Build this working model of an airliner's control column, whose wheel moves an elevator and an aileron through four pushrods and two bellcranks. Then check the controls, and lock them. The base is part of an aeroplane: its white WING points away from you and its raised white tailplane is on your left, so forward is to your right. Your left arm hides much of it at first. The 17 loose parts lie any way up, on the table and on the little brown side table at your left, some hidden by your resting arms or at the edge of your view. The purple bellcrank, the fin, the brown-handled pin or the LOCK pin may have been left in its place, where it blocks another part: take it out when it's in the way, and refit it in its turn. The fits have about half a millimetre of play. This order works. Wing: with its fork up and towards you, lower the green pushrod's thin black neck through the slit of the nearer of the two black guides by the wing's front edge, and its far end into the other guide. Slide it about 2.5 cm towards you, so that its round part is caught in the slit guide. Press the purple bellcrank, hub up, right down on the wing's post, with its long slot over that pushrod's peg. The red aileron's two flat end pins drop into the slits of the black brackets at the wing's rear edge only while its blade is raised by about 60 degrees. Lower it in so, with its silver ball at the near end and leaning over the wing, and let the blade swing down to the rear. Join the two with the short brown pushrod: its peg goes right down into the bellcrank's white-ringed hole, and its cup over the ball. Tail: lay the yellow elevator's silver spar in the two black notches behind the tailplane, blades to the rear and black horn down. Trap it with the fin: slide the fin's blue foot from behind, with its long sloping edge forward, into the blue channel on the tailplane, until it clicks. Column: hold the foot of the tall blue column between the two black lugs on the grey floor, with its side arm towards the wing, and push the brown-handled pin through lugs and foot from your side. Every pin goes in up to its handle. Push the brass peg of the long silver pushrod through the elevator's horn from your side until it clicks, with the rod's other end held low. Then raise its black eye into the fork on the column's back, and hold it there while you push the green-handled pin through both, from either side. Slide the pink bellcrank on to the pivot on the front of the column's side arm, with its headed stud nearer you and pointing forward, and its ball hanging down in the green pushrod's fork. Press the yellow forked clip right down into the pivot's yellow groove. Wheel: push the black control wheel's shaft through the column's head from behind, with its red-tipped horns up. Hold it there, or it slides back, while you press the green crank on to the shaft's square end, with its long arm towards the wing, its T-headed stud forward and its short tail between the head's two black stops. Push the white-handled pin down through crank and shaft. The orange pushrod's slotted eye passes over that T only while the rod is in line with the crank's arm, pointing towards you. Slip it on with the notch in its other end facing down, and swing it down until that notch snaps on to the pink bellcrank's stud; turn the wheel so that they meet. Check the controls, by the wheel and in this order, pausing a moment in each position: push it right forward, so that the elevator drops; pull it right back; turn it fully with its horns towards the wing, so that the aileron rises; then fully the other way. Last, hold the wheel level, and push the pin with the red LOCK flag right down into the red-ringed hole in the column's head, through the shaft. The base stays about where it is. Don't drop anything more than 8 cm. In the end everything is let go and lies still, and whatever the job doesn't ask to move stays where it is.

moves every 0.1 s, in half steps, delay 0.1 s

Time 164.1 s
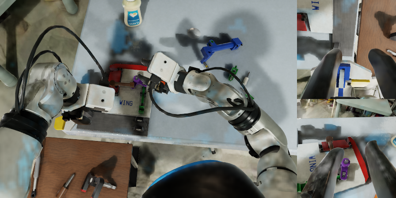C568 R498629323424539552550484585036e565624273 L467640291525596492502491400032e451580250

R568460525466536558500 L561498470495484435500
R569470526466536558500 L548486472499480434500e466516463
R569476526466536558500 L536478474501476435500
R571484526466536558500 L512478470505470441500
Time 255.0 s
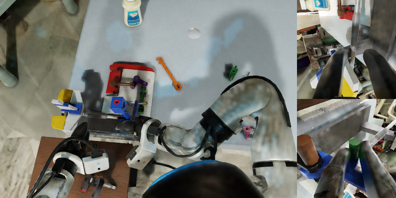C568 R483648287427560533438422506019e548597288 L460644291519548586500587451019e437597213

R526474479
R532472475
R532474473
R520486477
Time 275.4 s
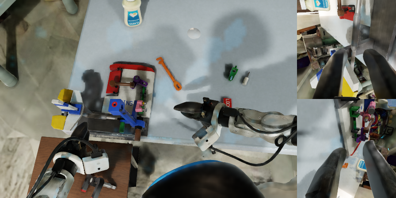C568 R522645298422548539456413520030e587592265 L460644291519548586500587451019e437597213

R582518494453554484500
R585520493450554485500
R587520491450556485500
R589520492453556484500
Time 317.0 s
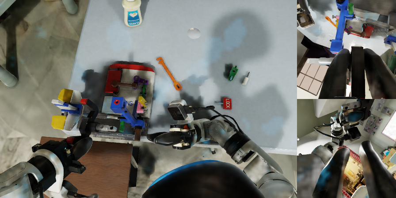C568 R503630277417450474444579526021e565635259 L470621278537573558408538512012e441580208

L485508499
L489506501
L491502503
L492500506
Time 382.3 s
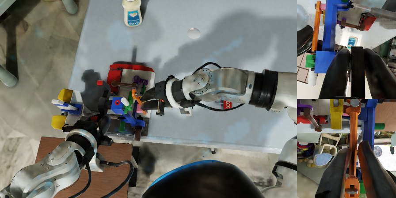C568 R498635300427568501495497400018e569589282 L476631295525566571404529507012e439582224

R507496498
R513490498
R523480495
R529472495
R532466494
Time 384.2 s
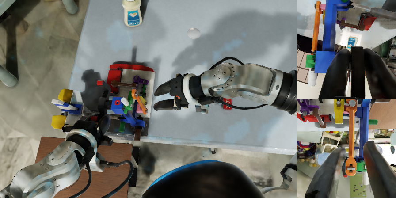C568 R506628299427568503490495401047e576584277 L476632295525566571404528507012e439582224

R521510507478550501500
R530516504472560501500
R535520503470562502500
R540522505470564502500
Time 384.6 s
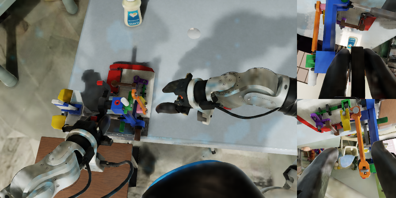C568 R510630300430569517462484409050e578584275 L476632295525566571404528507012e439582224

R544524508470566502500
R548526508468566502500
R550528508467566504500
R552528509467566504500
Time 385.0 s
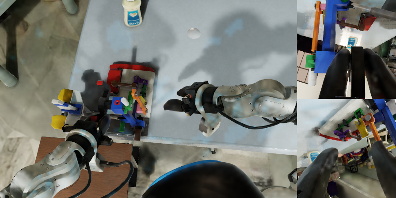C568 R517633301438572531431470434050e582585271 L476632295525566571404528507012e439582224

R552530507468568502500
R554532508468568502500
R557532507468568502500
R561532508468568502500
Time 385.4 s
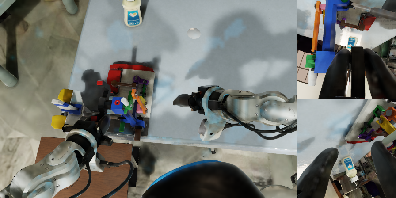C568 R525637302452578540413459473050e584585269 L476632295525566571404528507012e439582224

R559532507468568502500
R559534507468568502500
R561534506468568500500
R561534506466568499500
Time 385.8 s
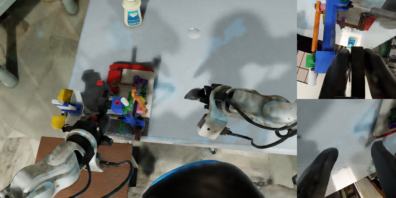C568 R533640304467584542411457517050e585585268 L476632295525566571404528507012e439582224

R563534507466570499500
R561534506466570501500
R562534504468570502500
R559534505468568500500
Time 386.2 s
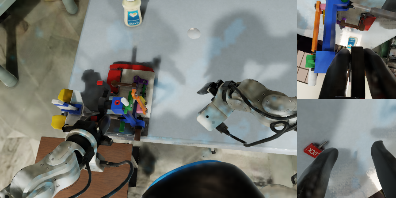C568 R541645306482592536427463558050e584586269 L476632295525566571404528507012e439582224

R558532505468568500500
R554528503468568500500
R554526503468570502500
R547524503468568502500
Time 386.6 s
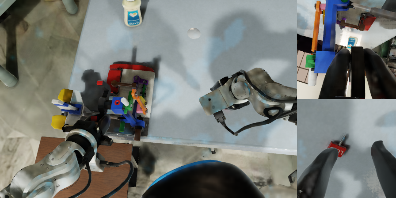C568 R550649308494597524457476587050e583587271 L476632295525566571404528507012e439582224

R546522503468568500500
R534516501475556500500
R527510501479548499500
R517506499485534499500
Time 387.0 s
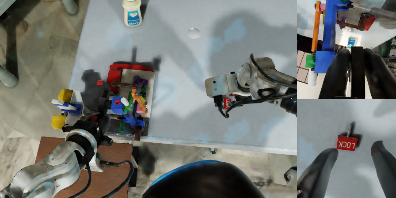C568 R555652310499600509492491599050e580589274 L476632295525566571404528507012e439582224

R511504499490524499500
R507502498494512500500
R504500499496506499500
hold
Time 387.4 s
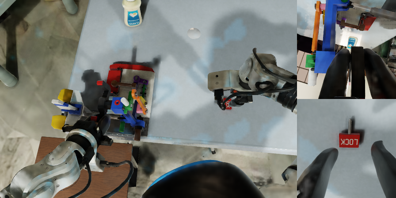C568 R557653310500600503505497600050e579590276 L476632295525566571404528507012e439582224

hold
hold
hold
R502508501
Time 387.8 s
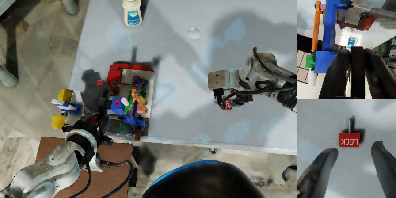C568 R557652310500600503506497600050e579590276 L476632295525566571404528507012e439582224

R501514498
R501516498
R501516498
R501518498
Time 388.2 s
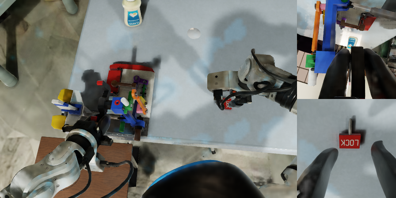C568 R557654310500600503506497600050e578591276 L476632295525566571404528507012e439582224

R501518498
R501518498
R501518498
R501518498
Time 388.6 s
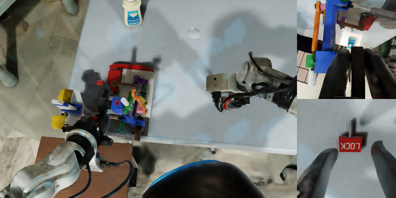C568 R557657310500600502506497600050e578592276 L476632295525566571404528507012e439582224

R501518498
R501518498500502500500
R501518498
R503518499
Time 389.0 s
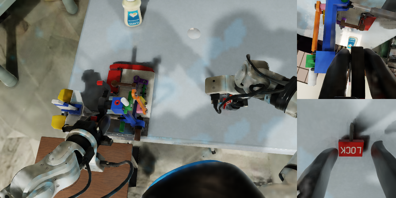C568 R557660310500600503506497600050e578594277 L476632295525566571404528507012e439582224

R502518501
R500516500
R501512498
R503508499
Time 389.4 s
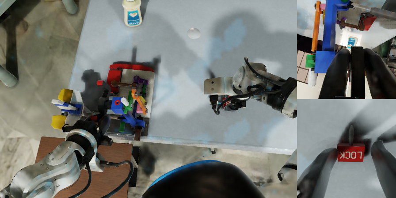C568 R557662310500600503507497600050e577595277 L476632295525566571404528507012e439582224

R503504499
R501504498
R501504496
R501502496
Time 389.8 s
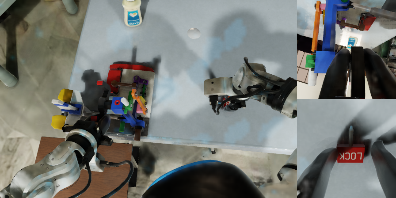C568 R557663310500600503507497600050e577595277 L476632295525566571404528507012e439582224

R501502496
R501502498498500499460
R503500499500500500460
R500500500500500500464
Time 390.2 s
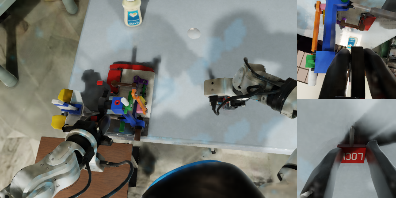C568 R557663310500600503507497600034e577595277 L476632295525566571404528507012e439582224

R500500500500500500468
R502500501500500500468
R500500500499500502468
R500488500
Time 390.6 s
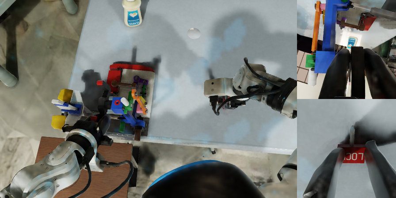C568 R557663310500600502507498600033e577595277 L476632295525566571404528507012e439582224

R499476502
R499466502
R499464502
R500476500
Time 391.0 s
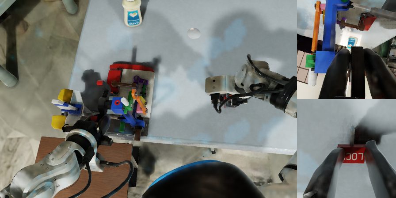C568 R557659310499600502507498600033e578594277 L476632295525566571404528507012e439582224

R500488500
R500496500
R501496503
R501496504
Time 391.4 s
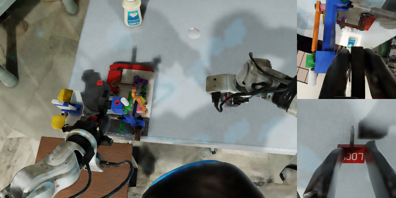C568 R557658309499600501507499600033e578592276 L476632295525566571404528507012e439582224

R501496504
R501496503
hold
hold
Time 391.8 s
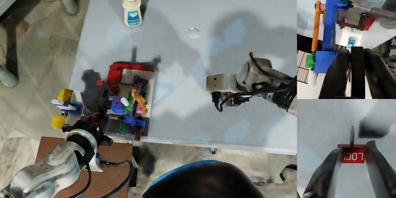C568 R557657310499600502508498600033e578592276 L476632295525566571404528507012e439582224

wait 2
L513492498498500512490
L525484496497502527490
L536478493495504534490
L534480493494502536490
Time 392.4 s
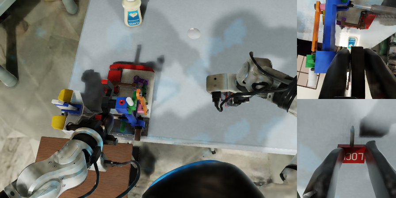C568 R557657310499600502507498600033e578592276 L478630295518568571402518508012e440581228

L534484493494500536490
L530486493495498532490
L519490494497498522490
L514494496498496518490
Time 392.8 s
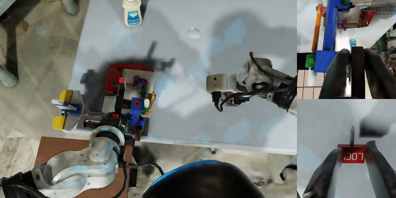C568 R557657310499600502507498600033e578592276 L484627294505573568400498509012e444578237

L516494497499498516490
L518494498499498516490
L513494498497498516490
L509496499498498512490
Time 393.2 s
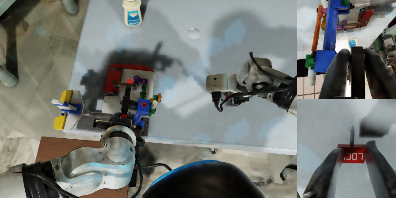C568 R557657310499600502507498600033e578592276 L487626293497574567401488509012e447576243

L506496500499498510490
L506498500501500509490
L508498501501500509490
L508498501501500509490
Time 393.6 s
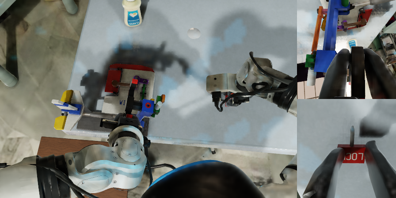C568 R557657310499600502507498600033e578592276 L489626293492574567402482508012e450574246

L506498500500500506490
hold
hold
hold
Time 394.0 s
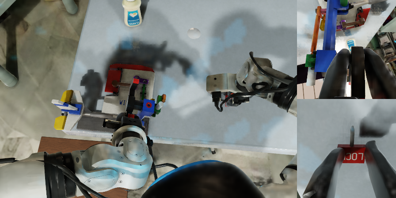C568 R557657310499600502507498600033e578592276 L489626293489573567402479507012e452574248

hold
hold
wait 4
L487504502499502485490
L472506503496502469490
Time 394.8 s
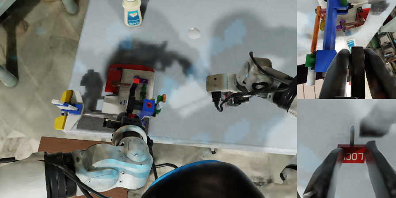C568 R557657310499600502508498600033e578592276 L489626293490574567402480508012e451574247

L458510505496502461490
L458514507496502461490
L459516507497502459490
L462518506496502463490
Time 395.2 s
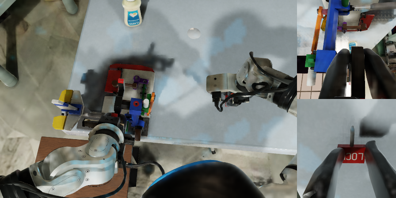C568 R557657310499600502508498600033e578592276 L483628293508576565400504508012e443577236

L473514504497502472490
L480514504499500478490
L482514502499500478490
L483514501498498480490
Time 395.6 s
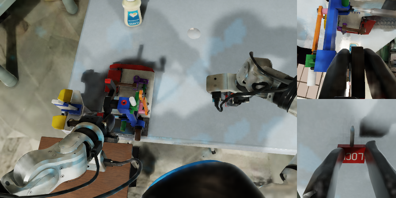C568 R557657310499600502508498600033e578592276 L478630294521574563403521508012e440580229

L485512501498498482490
L487510500497500484490
L487510500498500487490
L490510499498498487490
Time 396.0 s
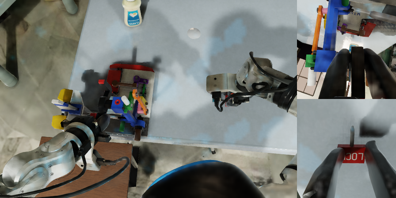C568 R557657310499600502508498600033e578592276 L476632294528573563405530508012e439581226

L492508499498498489490
L492508499498498489490
L494508498498498493490
L496506499499498496490
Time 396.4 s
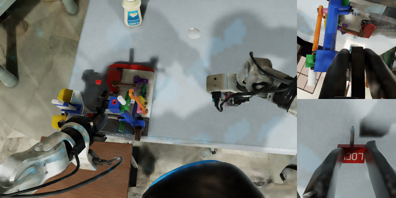C568 R557657310499600502508498600033e578592276 L474633295532571562407535508012e439582225

L497506497
L496506499
L496504499
L498504499
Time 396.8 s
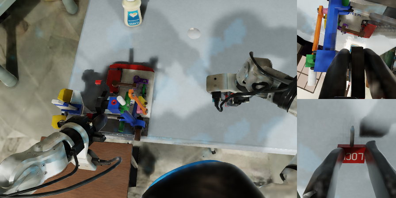C568 R557657310499600502508498600033e578592276 L474633295533571562407535509012e439582226

L498504499
L499504497
L499504497
L499504497
L498504499
L499504497
L498504499
L499504497
L499498497487502502490
L499494496474508508490
L496492494463508509490
L496492494461508508490
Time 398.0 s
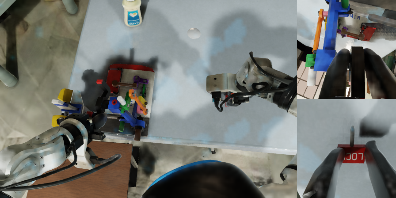C568 R557657310499600502508498600033e578592276 L474632294532577555406533509012e440580228

L496492494460506506490
L496492494460506506490
L496492494461506504490
L496492494461506504490
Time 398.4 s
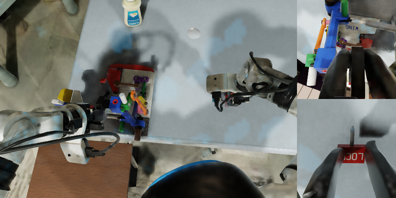C568 R557657310499600502508498600033e578592276 L474631293531589534405530508012e444577238

L496494494468504502490
L496494494477502501490
L496496494483502501490
L495496496485502501490
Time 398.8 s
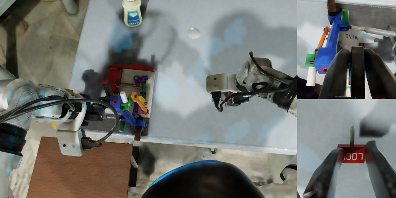C568 R557657310499600502508498600033e578592276 L474631292530594517405529506012e450575246

L497498495489502501490
L497498495494500498490
L499500496
L499500496
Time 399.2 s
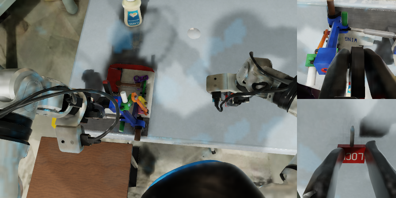C568 R557657310499600502508498600033e578592276 L474631292529595512404528506012e452575249

L499498496
L499498496
hold
hold
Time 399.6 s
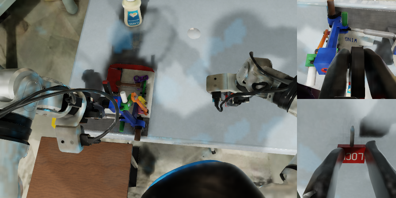C568 R557657310499600502507498600033e578592276 L474631292529595512404529506012e452575248

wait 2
L503502499514494496490
L503504499527490494490
L508506503538490494490
L511504510544490496490
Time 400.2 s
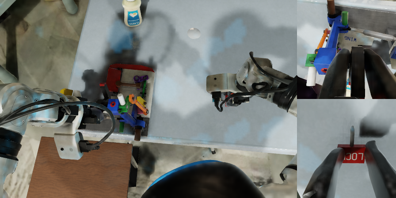C568 R557657310499600502507498600033e578592276 L473631291532592520405532504012e447576243

L511504512547492499490
L511504512546492501490
L510502514546492501490
L510502514546492501490
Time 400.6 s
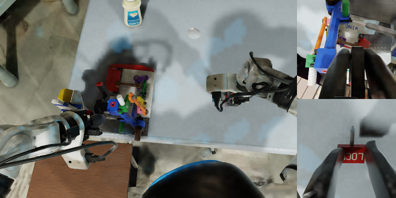C568 R557657310499600502507498600033e578592276 L474632292533583544406535504012e441579231

L510500514548492501490
L512500515547492503490
L512500515548492501490
L511500512546492501490
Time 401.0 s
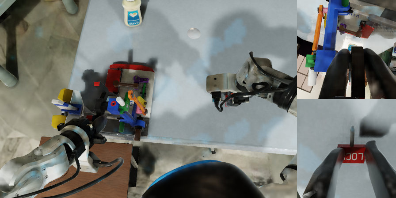C568 R557657310499600502507498600033e578592276 L474633294530569566407535506012e439582224

L509498511546492501490
L509498510546490501490
L509496510547490499490
L508496509547490499490
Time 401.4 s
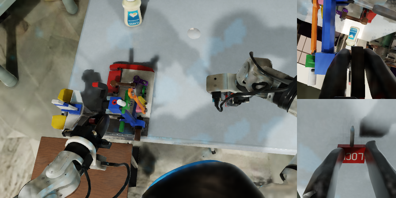C568 R557657310499600502507498600033e578592276 L475633296527549583407535509012e438587222

L506496506536492499490
L505494504525494500490
L506494502519496500490
L506494502517496499490
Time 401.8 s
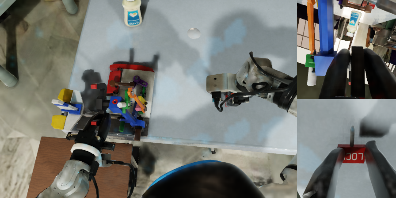C568 R557657310499600502507498600033e578592276 L475632298523533592406534512012e437593225

L506494500513496498490
L506494500508498501490
L504494499
L504496499
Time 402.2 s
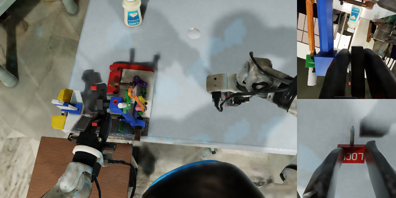C568 R557657310499600502507498600033e578592276 L475632298522528593406533513012e437595226

L504496499
L504496499
L504496499
L504496499
L504496499
L504496499
L504496499
L504496499
L504496499
L504496499
L503496499487504502490
L501496496473512504490
L502498494461514504490
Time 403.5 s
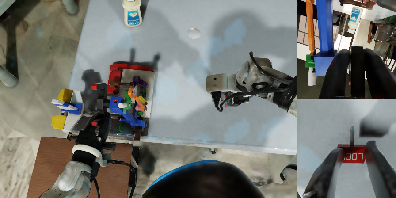C568 R557657310499600502507498600033e578592276 L475632298524532591406532514012e437593225

L503496492459510503490
L503496492456510504490
L505496491456510504490
L502496494456510506490
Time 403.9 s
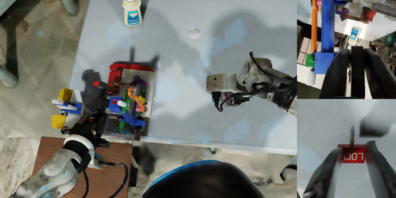C568 R557657310499600502507498600033e578592276 L474632296529555578406532512012e438585223

L502496494458512507490
L501498496473508506490
L503500499488504504490
hold
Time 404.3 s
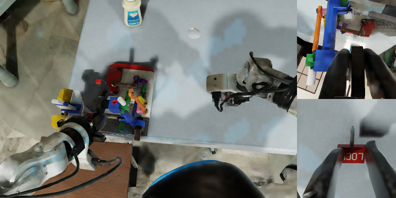C568 R557657310499600502507498600033e578592276 L474632295531571563406533509012e439581225

L504500501
L504500501
L503500503
L504500501
